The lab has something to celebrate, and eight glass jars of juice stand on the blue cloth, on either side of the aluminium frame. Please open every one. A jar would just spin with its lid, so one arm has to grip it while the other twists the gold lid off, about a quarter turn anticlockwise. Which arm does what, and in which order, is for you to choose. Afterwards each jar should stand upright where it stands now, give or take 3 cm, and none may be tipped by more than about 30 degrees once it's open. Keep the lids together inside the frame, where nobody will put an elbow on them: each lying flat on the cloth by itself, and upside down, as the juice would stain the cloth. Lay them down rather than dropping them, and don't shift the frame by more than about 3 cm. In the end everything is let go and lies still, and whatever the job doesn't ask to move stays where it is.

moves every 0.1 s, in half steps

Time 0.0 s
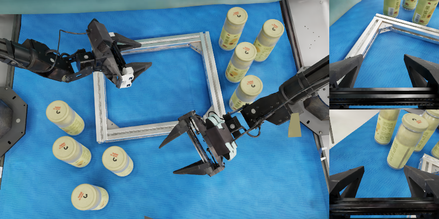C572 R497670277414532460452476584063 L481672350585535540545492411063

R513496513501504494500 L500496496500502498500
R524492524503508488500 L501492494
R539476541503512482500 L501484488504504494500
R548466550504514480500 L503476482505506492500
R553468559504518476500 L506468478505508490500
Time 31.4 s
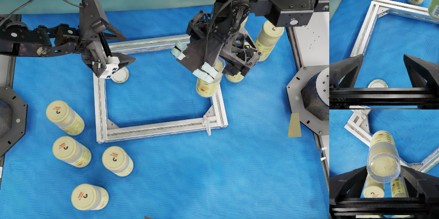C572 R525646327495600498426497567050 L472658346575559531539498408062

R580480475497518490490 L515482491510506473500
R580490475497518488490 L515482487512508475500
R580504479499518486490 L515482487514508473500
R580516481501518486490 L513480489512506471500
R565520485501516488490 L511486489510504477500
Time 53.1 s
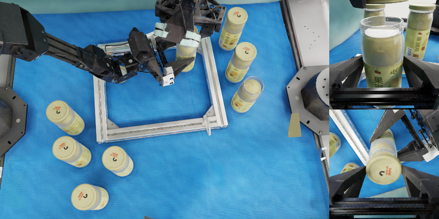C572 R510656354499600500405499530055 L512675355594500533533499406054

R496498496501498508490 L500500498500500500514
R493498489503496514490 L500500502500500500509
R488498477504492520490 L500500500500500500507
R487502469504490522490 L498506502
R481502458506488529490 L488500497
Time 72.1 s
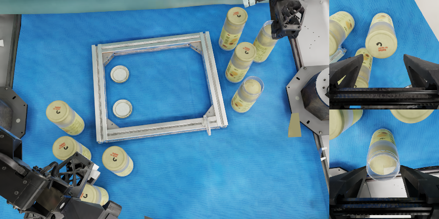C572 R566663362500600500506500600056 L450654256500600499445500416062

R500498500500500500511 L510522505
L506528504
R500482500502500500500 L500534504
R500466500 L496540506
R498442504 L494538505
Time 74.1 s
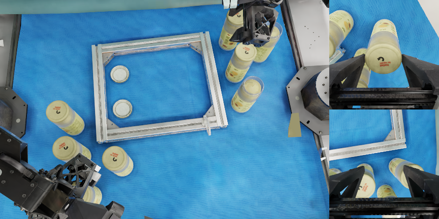C572 R534650354460590515501484599062 L449655256498600500446499416055

R440514477503492516500 L499410510487494493490
R438514479503494516500 L497406518485492493490
R434516476503494516500 L496396522483492493490
R453512482503494512500 L499422516487492493490
R452512480503494512500 L498422522489492493490
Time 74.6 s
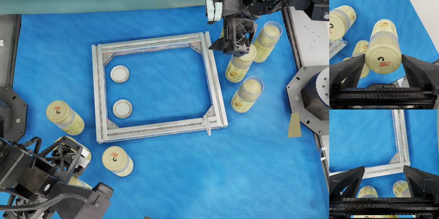C572 R522653351450585516500482598062 L448640259500600493449494414055

R445514481503496512500 L496418528489492493490
R434514476503494516500 L493406534487490493490
R449508482503494512500 L498424528489492493490
R445506483503494514500 L499430536491492491490
R437506483503494516500 L498430548495490492490
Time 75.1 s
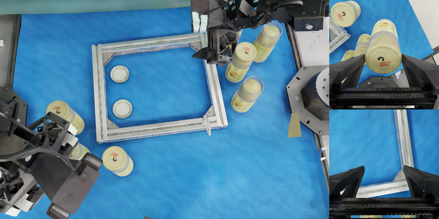C572 R512658348443581515499481598062 L447627265503599488453490412055

R425506480502494518500 L499422558495488490490
R439496483503494516500 L498438546495490492490
R437494483503494516500 L499450554499490492490
R431496482500496518500 L498456566503488492490
R421502479500496520500 L499454580507486491490
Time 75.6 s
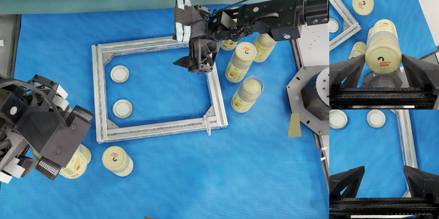C572 R501661345436576514499481598062 L447619276506599488458492409055

R437494483500496518500 L501460562505488492490
R439494483502494518500 L499472562507486493490
R433494480502494520500 L496478572509484493490
R424496478500496522500 L497480586511482493490
R441492481500496518500 L496486568508486495490
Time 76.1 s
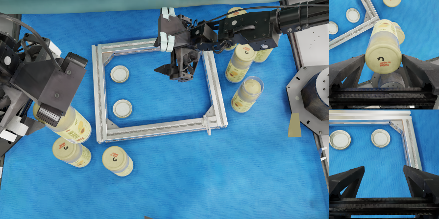C572 R488665342428568513500481598062 L447614292512599497469500405055

R441490483500496518500 L492498568508484497490
R437492483500496520500 L490506573510484497490
R429492480500496522500 L489510587512480497490
R445488481500496518500 L492508568508482497490
R447486484500498520500 L487518563508482499490
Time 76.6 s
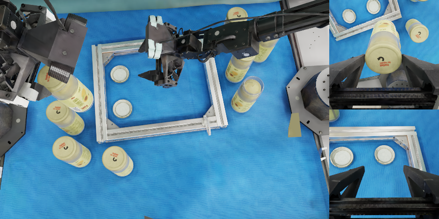C572 R478668340422561511500482598062 L446616307513599505480507402055

R441486481500498522500 L483528565508482499490
R435488483500498524500 L480534577508478501490
R451486484498498518500 L485524561506482499490
R453482484498498520500 L480534552504482502490
R449484484498498522500 L472546548502482504490
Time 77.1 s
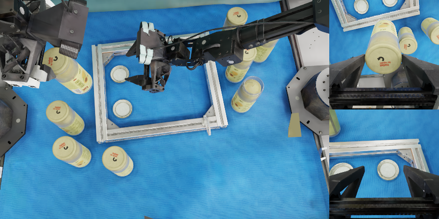C572 R469671339416553511503484599062 L442623318510599510492511401055

R445488483498498524500 L465558553501478506490
R457480484500498520500 L474540542502482504490
R457478484500498522500 L473542536498484504490
R453480484498498524500 L469554534496482504490
R449480484498498526500 L465564537494480505490
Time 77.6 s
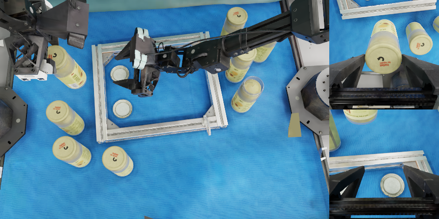C572 R462673338411544511505486599062 L437634326505599510502510401055

R449480484495498530500 L465568535492480505490
R449478484495498532500 L463572529490480505490
R457478482496498528500 L470558522492484503490
R457474484495498530500 L474554518492484501490
R457474484495496530500 L477554516490486501490
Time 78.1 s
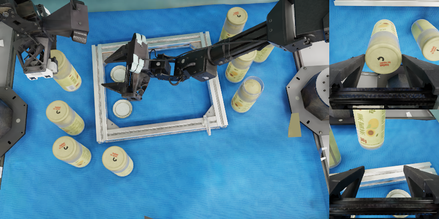C572 R453676337405528510508492599062 L431649332501600504515504401055

R463472487498498526500 L481542514492488501490
R467472487498498526500 L483538513494490501490
R467468485498498526500 L487538507494492499490
R471470486496496524500 L489536507494494499490
R477466486498496520500 L491526507496494502490
